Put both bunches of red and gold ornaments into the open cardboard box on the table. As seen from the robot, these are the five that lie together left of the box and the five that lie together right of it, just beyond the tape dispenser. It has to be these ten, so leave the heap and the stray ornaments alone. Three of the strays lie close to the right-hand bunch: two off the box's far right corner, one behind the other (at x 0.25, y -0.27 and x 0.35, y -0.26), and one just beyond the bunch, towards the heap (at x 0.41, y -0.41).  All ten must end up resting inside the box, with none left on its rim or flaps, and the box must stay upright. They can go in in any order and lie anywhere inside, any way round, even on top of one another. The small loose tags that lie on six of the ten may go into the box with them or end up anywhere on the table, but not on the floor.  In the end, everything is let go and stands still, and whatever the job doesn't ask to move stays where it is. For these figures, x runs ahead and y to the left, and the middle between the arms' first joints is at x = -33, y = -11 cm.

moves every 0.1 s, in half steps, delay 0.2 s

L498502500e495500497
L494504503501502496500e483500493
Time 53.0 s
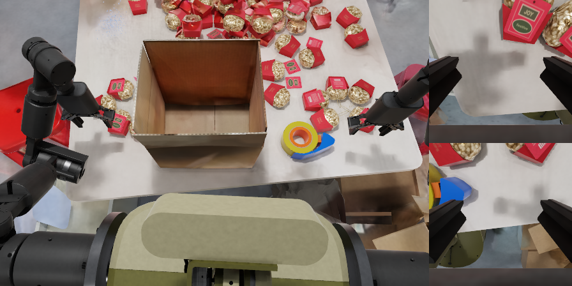C569 R613711337500600500600500495076e636674295 L404715347500600493600500497079e385679309

L486512502503504491500e463502484
L478520501502504488500e443500472
L471522498502504486500e427496463
L465518493503504483500e416490454
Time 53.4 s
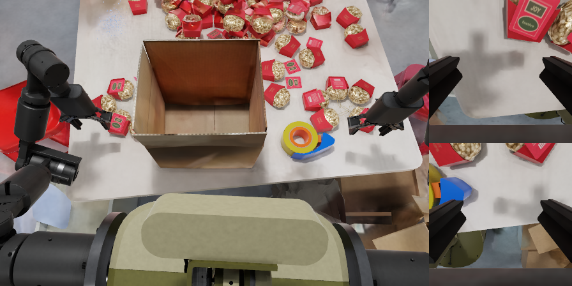C569 R613711337500600500600500495076e636674295 L402718346504600493600496496079e379679306

L462512492505504481500e406482444
L462502492509504478500e401470439
L465488493511504478500e400458433
L462472492511502480500e400440431
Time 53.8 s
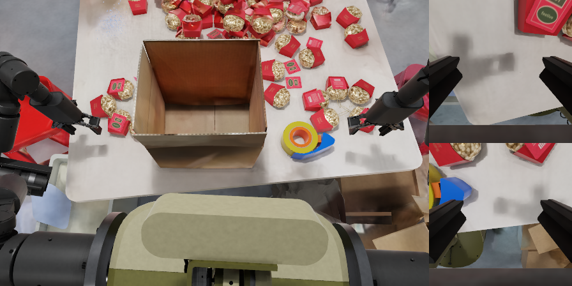C569 R613711337500600500600500495076e636674295 L393722344520598495598480492079e358674293

L469454499515502479500e406424430
L482440503517502479500e414410430
L491426507519502481500e425398437
L504414512520504483500e439388445
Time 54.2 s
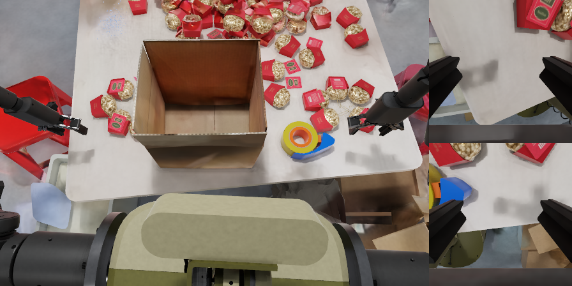C569 R613711337500600500600500495076e636674295 L388715342534594502594467488079e340662280

L515408516520506487500e455380458
L530404522520506487500e468380466
L540406522518506487500e482382478
L550412523517506489500e494388487
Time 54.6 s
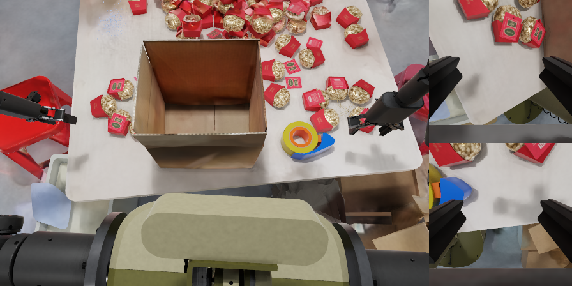C569 R613711337500600500600500495076e636674295 L390697345546588514588457480079e328638269

L554422524515504492500e503396495
L554430524515504492500e510408498
L553448518511506494500e513428506
L545452517509504494500e515442506
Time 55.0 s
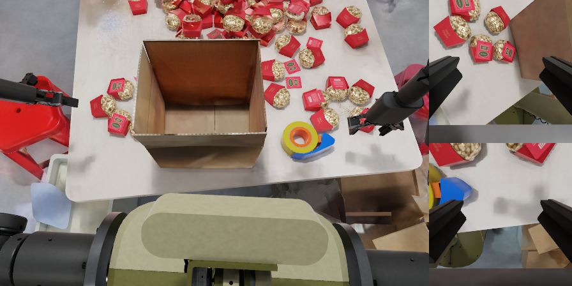C569 R613711337500600500600500495076e636674295 L401680350554581522583453472079e327615267

L536466513508502497500e511460506
L519482507e507476503
L507490505e502492502
L502496502
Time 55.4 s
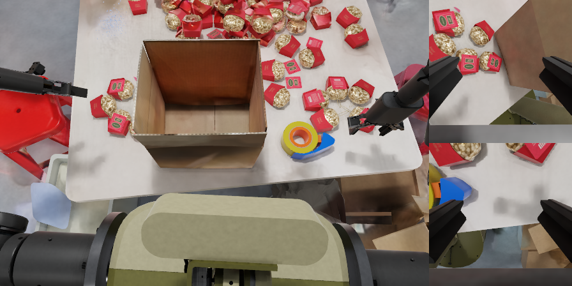C569 R613711337500600500600500495076e636674295 L410672352557579525581452467079e329604268

hold
L500496502
L500496502
L500496502
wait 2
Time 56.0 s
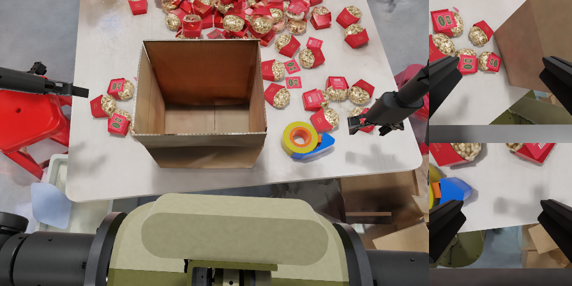C569 R613711337500600500600500495076e636674295 L410672352557579525581452467079e330603268

hold
L494504503500502502500e500498502
L476514512501504508500e505490507
L455530521503506518500e510480515
L436542528504510528500e516472526
L422550534503514534500e524468537
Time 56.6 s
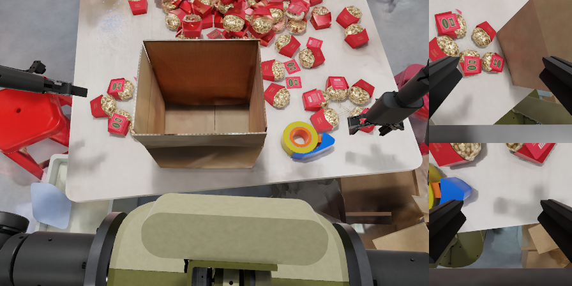C569 R613711337500600500600500495076e636674295 L407673354554580525582456464079e331601270

L419554539502520538500e530470550
L422560543503528542500e539474565
L434564543501536542500e544482576
L450566542498542541500e552494585
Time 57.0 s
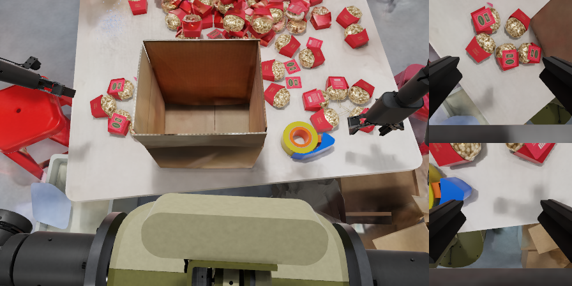C569 R613711337500600500600500495076e636674295 L391683362535591522585480451079e336596279

L470572541494546537500e557510592
L494576537493548531500e561524594
L515584530492548526500e560538586
L530588522489548520500e559550582
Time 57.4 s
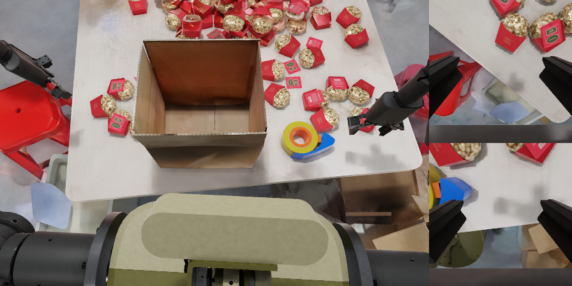C569 R613711337500600500600500495076e636674295 L382697372513598513567501426079e347596296

L539586514488544514500e556556570
L545580503489538510500e549558555
L542568497491532506500e539552540
L534554497492524503500e531542530
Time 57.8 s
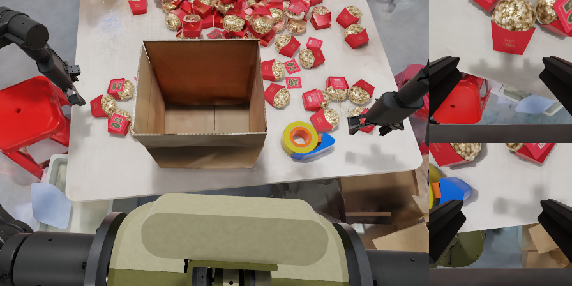C569 R613711337500600500600500495076e636674295 L389715376502600504537503407079e359605312

L521534495496512503500e519524517
L508512497e507508505
hold
hold
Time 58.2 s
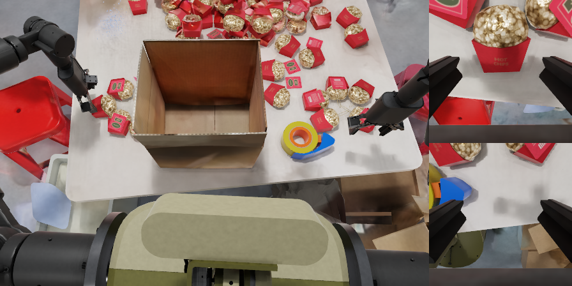C569 R613711337500600500600500495076e636674295 L394724376500600499523499403079e365613318

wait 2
L496512499500498500500
L491522495498494498500
L491524493498494498500
L493524497
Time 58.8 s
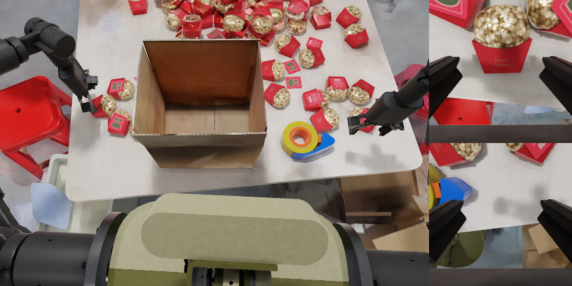C569 R613711337500600500600500495076e636674295 L394726376500600499523499403079e365614318

L498524500
L500524500
L500522498
L500520498
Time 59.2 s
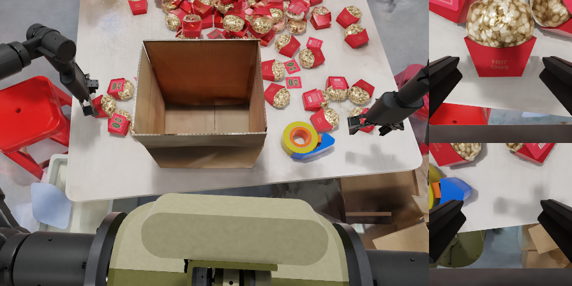C569 R613711337500600500600500495076e636674295 L394731375501600499525498403079e364616318

L500518500
L500514500
L500512500
L500512500
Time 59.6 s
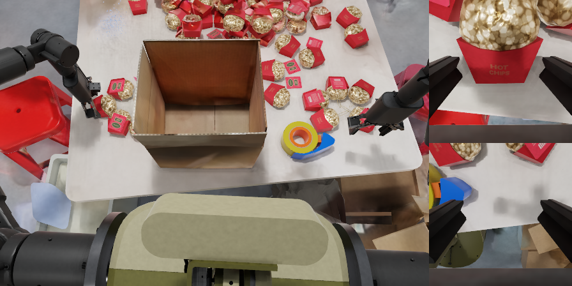C569 R613711337500600500600500495076e636674295 L394735375501600499525498403079e365618319

L500508500500500500477
L500502500500500500477
L500500500500500500483
L500500500500500500490
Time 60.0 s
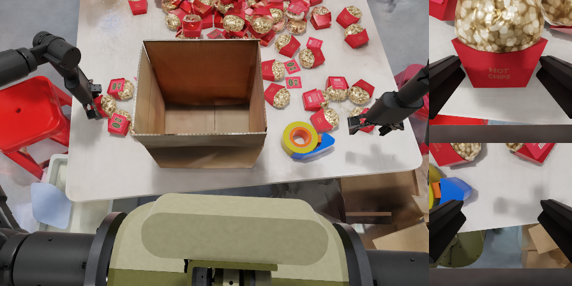C569 R613711337500600500600500495076e636674295 L394737375501600499526498403071e365619319

L500500500500500500490
L500500500500500500490
L500488500
L500476500
L500472500
L500474502
L500486500
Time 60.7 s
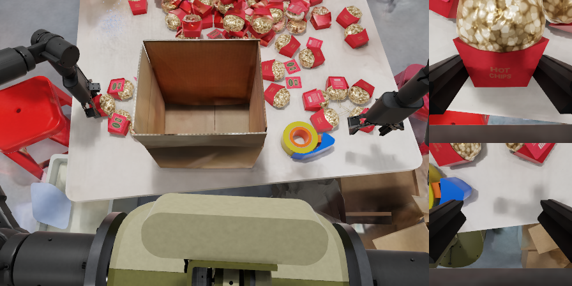C569 R613711337500600500600500495076e636674295 L393734375501600499526499403067e365618319

L500496500
hold
hold
hold
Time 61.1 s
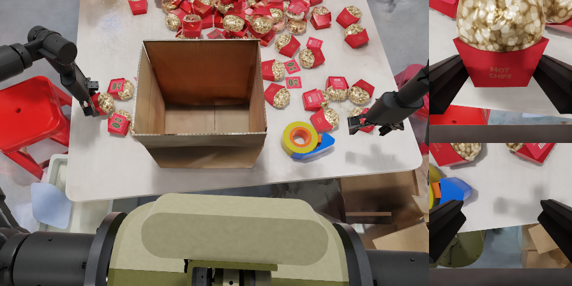C569 R613711337500600500600500495076e636674295 L393732375501600499526498403067e365616318

L509476509502504500490e504488501
L535416527504512497490e517460503
L567338542507524493490e531426503
L594280534509536491490e540400496
L611242511508546489490e548384484
L612240478508550489490e550382472
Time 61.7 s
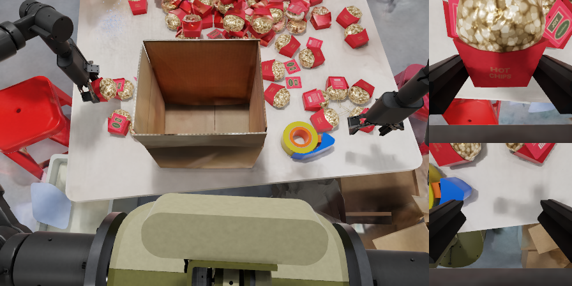C569 R613711337500600500600500495076e636674295 L403708380504600501512501401067e369606318

L601264448509550491490e545392463
L574318440507542495490e533416463
L546388456504526497490e524450474
L517456481502510500490e510480488
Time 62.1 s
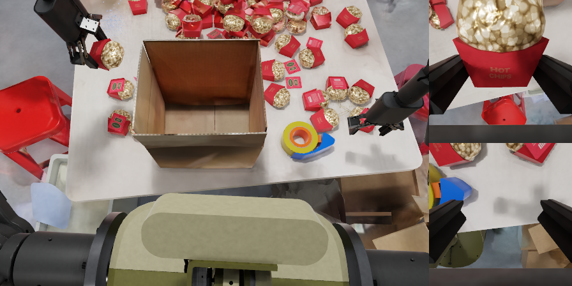C569 R613711337500600500600500495076e636674295 L425657374513599504476507403067e378584313

L503492495
hold
hold
hold
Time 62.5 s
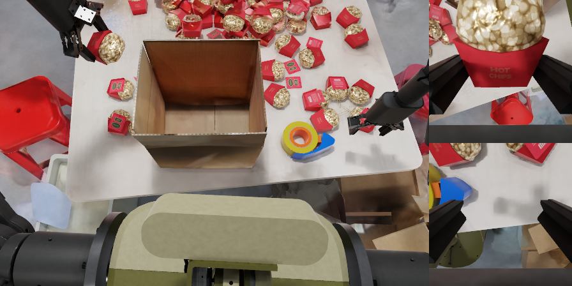C569 R613711337500600500600500495076e636674295 L429647371514599504468509406067e382578310

L592486480507532495490e529488502
L755466411516588485490e583466501
L692476423510566488490e565474500
L628490427507546491490e544484497
L578496455505530495490e528490498
L531500477500510498490
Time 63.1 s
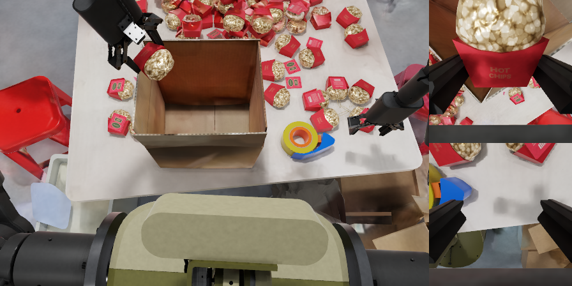C569 R613711337500600500600500495076e636674295 L464643357523597504432519429067e392574310

hold
hold
hold
hold
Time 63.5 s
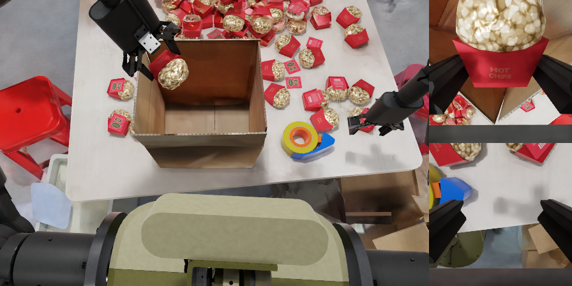C569 R613711337500600500600500495076e636674295 L471643353525597503427521435067e396573311

L511524506501504504490e518506509
L538590520500514510490e553528530
L567674528499530516490e597560554
L586736517499544518490e629590559
L597778487499554520490e649618549
L597782450501562518490e652632529
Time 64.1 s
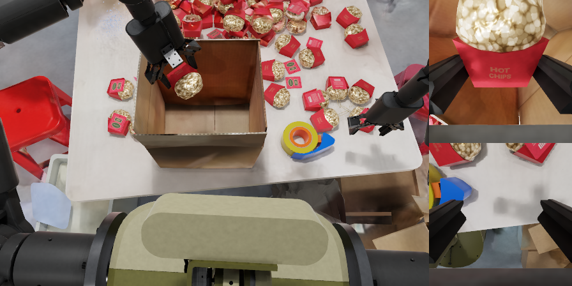C569 R613711337500600500600500495076e636674295 L481668358517598500416515448067e409582317

L589752423502564514490e634628505
L572692418501554508490e604604490
L543614439498534502490e561564486
L518542475500512500490e523522494
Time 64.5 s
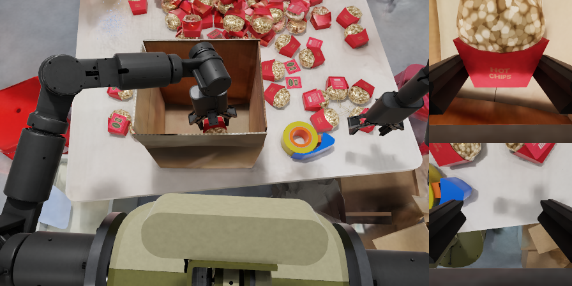C569 R613711337500600500600500495076e636674295 L500723346505600496401504490067e437606322

L503508495
hold
hold
hold
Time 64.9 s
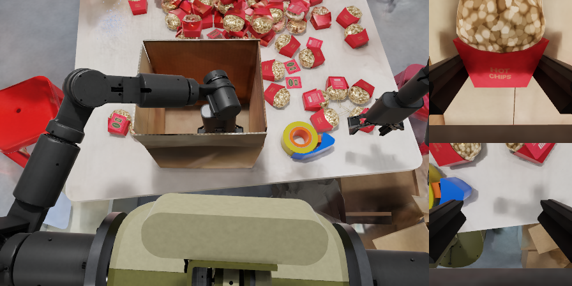C569 R613711337500600500600500495076e636674295 L504733341503600496400503501067e444613321

L500502500
L500504500
L500504500
L500504500e491518507
L500506500e489520508
L500506500
L500502500498500500514
L500500498500500500511
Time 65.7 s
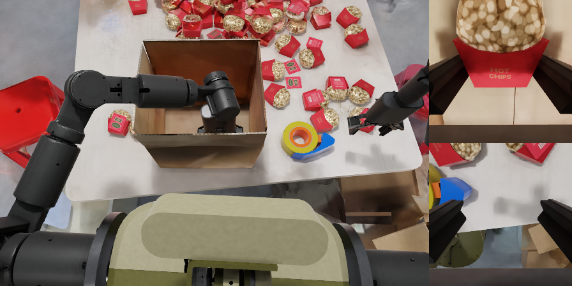C569 R613711337500600500600500495076e636674295 L504734341503600496400503501067e443615321

L500500498500500500509
hold
hold
hold
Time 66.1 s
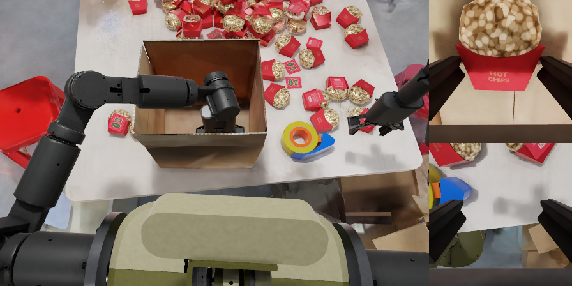C569 R613711337500600500600500495076e636674295 L503734341503600496400503500075e442616322

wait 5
L492478515500496500500e488488504
L474418551502482498500e457458511
L449342587505466493500e417420515
L429274600506458487500e388392507
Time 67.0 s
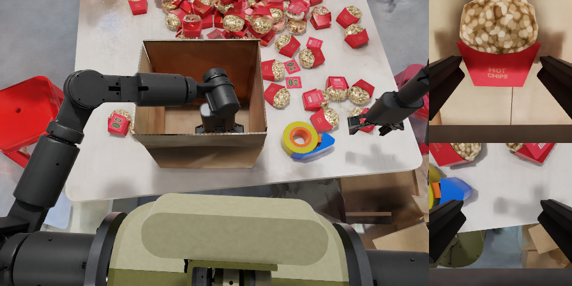C569 R613711337500600500600500495076e636674295 L502730343504600495400503497075e439613322

L416236584505458483500e373382490
L408224557505460479500e370388470
L411244524507468479500e378404458
L423296500507478483500e400430457
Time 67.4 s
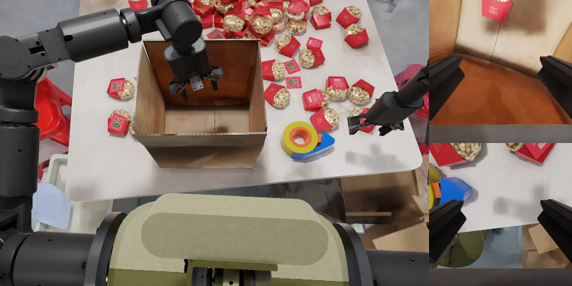C569 R613711337500600500600500495076e636674295 L487682362514599502406514468075e417592322

L450372494506488487500e437460469
L479450495503496495500e474484486
L498492500
hold
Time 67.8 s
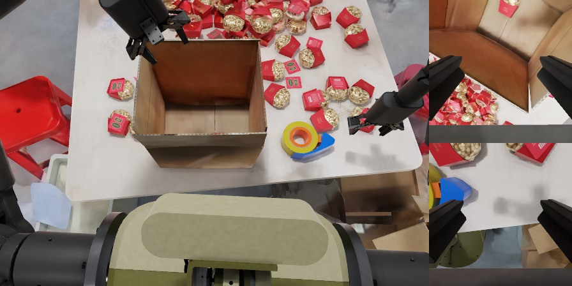C569 R613711337500600500600500495076e636674295 L473644363525596509414526456075e398579315

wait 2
L441514540494478499500e477520510
L327554600482438503500e435556524
L295572601481432505500e429564523
L391544543488468504500e463534510
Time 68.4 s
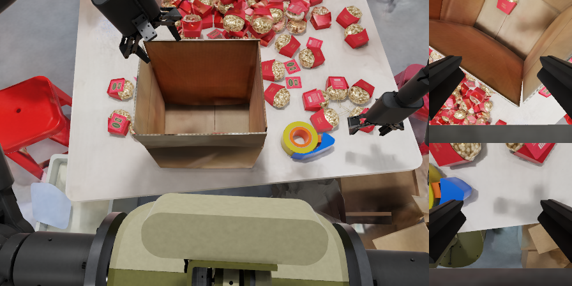C569 R613711337500600500600500495076e636674295 L463646369523597508420524444075e395581316

L479510505496494501500
hold
hold
hold
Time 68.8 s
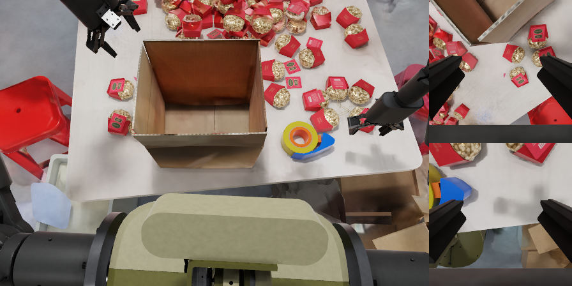C569 R613711337500600500600500495076e636674295 L443654379519598506435517426075e388588319

L488530516498492500500e497514507
L458606553494472503500e494552523
L411696581489452508500e492596538
L366764578486442514500e488628540
L341782547487442520500e487636530
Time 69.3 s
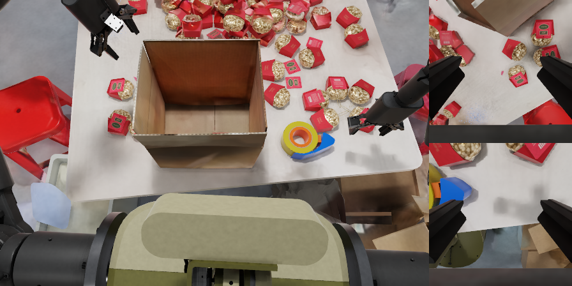C569 R613711337500600500600500495076e636674295 L437669386517598506445514417075e387596322

L350744511491456522500e486618514
L402652493495476517500e488574504
L461560494497492507500e498530500
L494512499
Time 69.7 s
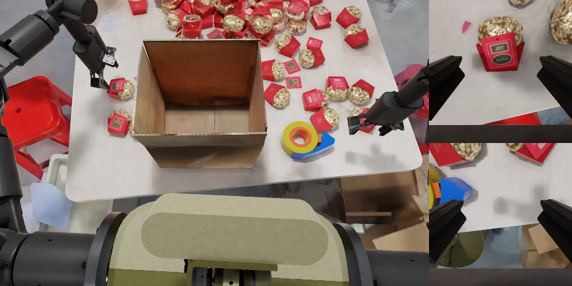C569 R613711337500600500600500495076e636674295 L405725393500600501480501402075e385620327

hold
hold
hold
L503508506504498501500
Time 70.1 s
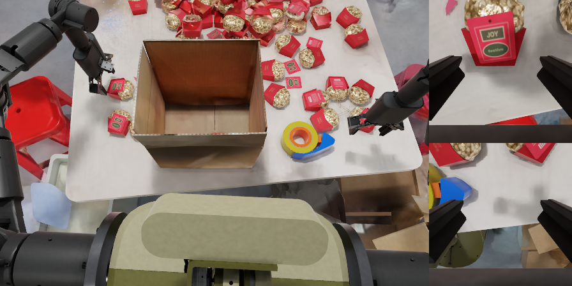C569 R613711337500600500600500495076e636674295 L405726393500600501480501402075e385623327

L508520511506496501500
L508518511
L503520506
L500524500
L500526500
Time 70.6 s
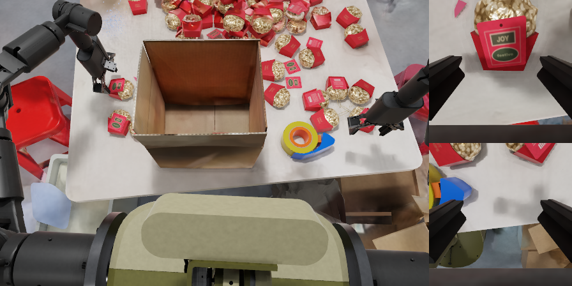C569 R613711337500600500600500495076e636674295 L406728396500600504482504402075e385624328

L500522502
L500520500
L500518500
L500518500
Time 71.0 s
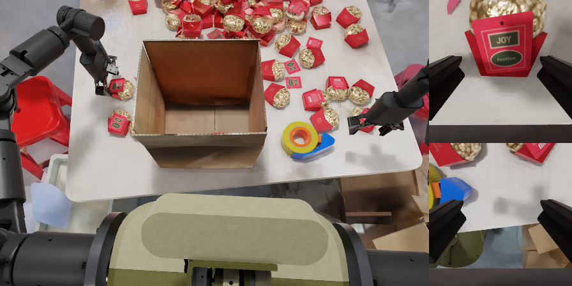C569 R613711337500600500600500495076e636674295 L406733396500600504482504402075e387627328

L502514500
L502508500500498500481
L500502500500498500481
L500500500500500500485
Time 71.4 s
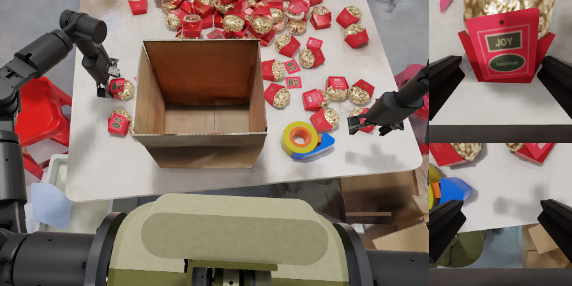C569 R613711337500600500600500495076e636674295 L406736396500600504482504402074e388629328

L500502500500500500492
L500502500500500500492
L500500500500500500492
L500488498501500508490
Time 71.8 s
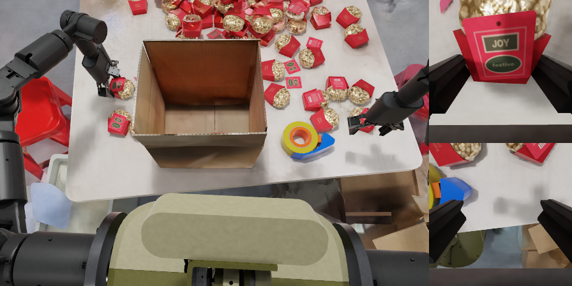C569 R613711337500600500600500495076e636674295 L406736396500600504482504402066e388628328

L498476498502500516490
L498472500505502517490
L498470502505502517490
L498478502502502512490
L498490502
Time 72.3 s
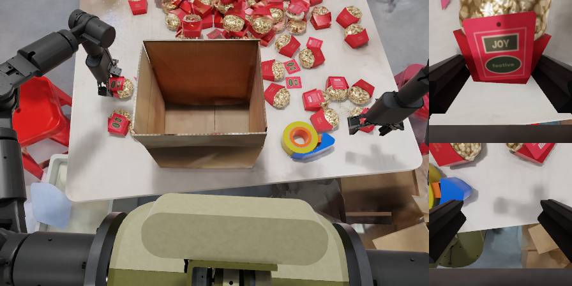C569 R613711337500600500600500495076e636674295 L406732396488599507483505402066e389625329

hold
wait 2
L509478503500502500490e500486500
L531422507502512498490e500454498
L558352509503526493490e496414490
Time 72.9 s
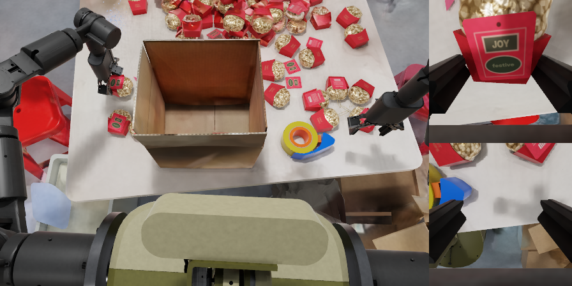C569 R613711337500600500600500495076e636674295 L406730396486599507482504402066e391621329

L577292500505536493490e499382478
L580258479507544495490e498364464
L572254454508550499490e498364450
L559268434509550505490e499374439
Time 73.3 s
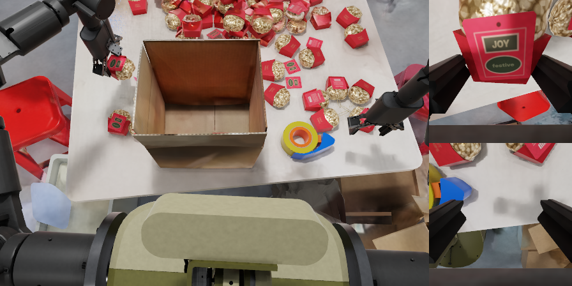C569 R613711337500600500600500495076e636674295 L418696396491599511461507408066e391604325

L541302423507546509490e500392435
L523348430507536509490e499416441
L513410455505520505490e496452462
L505464481502508502490e499482484
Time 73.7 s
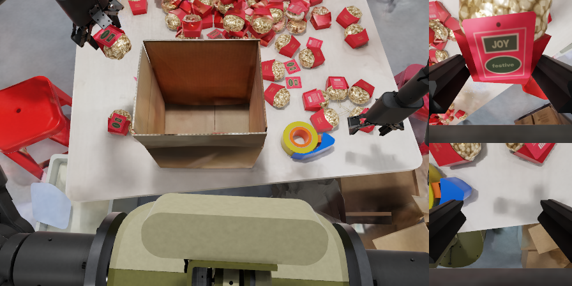C569 R613711337500600500600500495076e636674295 L430646380494598521429510431066e390578314

L501494496
hold
hold
hold
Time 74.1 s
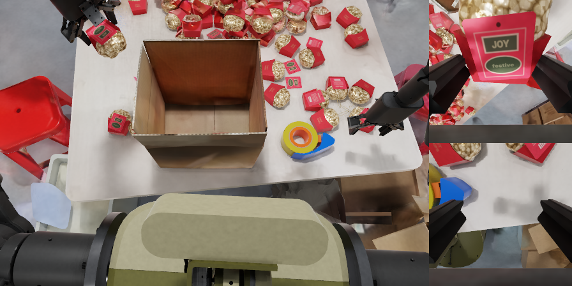C569 R613711337500600500600500495076e636674295 L431642378493597521426509433066e391573310

L568494481502522500490e523484492
L708492419508570499490e570452471
L782510347506598499490e601434450
L709524348503578504490e588448452
L578514431500530502490e537480478
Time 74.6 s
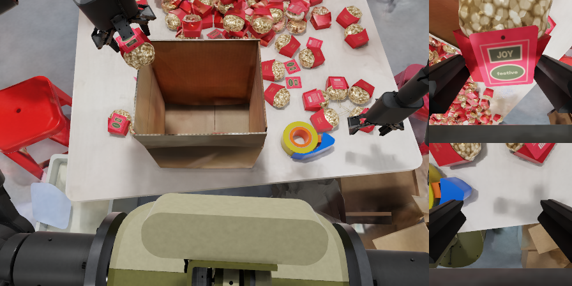C569 R613711337500600500600500495076e636674295 L459642366502597525408512462066e398569307

L514502488
hold
hold
hold
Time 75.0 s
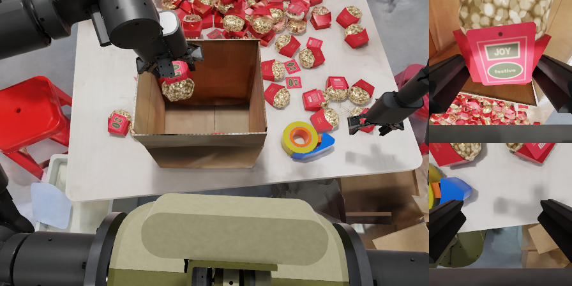C569 R613711337500600500600500495076e636674295 L477644351507597525402511485066e408563301

L503520504498500500490e505506505
L512574510492504501490e520522523
L521642515485506504490e542544546
L522696511481508505490e558566560
L515730496479512505490e564584563
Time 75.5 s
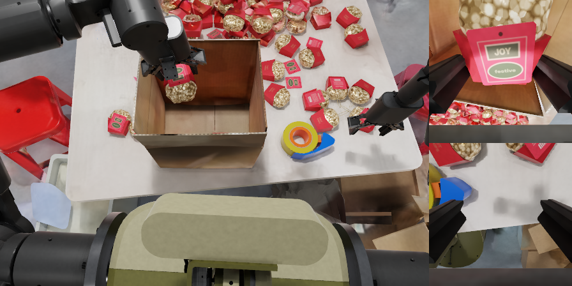C569 R613711337500600500600500495076e636674295 L479655353507598521401509486066e411567305

L504744477477512506490e570596560
L493732457479512507490e568600548
L487708445483512507490e558596537
L485658446486512504490e544576523
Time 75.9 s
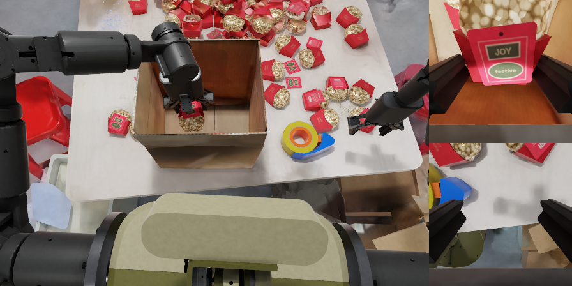C569 R613711337500600500600500495076e636674295 L481703351503600505400504494066e424583317

L486594464492506501490e526546512
L496534485e509516505
L500506498
hold
